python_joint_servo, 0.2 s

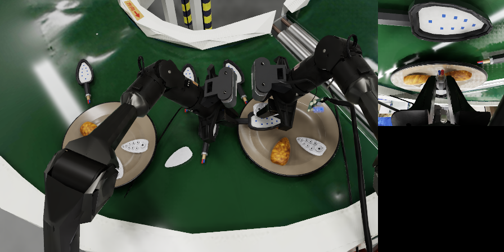R joints 16 122 -104 31 69 -84, 428 -75 99, 5 53 -85, -100 2 -5, 32. L joints -23 128 -105 -42 62 87, 416 -17 62, 0 -66 -76, 100 -2 2, 14. Camera -12 -6 856, 46 10 -88, 4 -99 -10
right.servo_j([0.284, 2.122, -1.822, 0.548, 1.208, -1.472])
right.gripper.move(0.032)
left.servo_j([-0.403, 2.238, -1.841, -0.737, 1.085, 1.516])
left.gripper.move(0.014)

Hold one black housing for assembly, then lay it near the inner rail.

right.servo_j([0.278, 2.131, -1.810, 0.550, 1.197, -1.474])
right.gripper.move(0.021)
left.servo_j([-0.402, 2.242, -1.821, -0.737, 1.065, 1.514])
left.gripper.move(0.000)
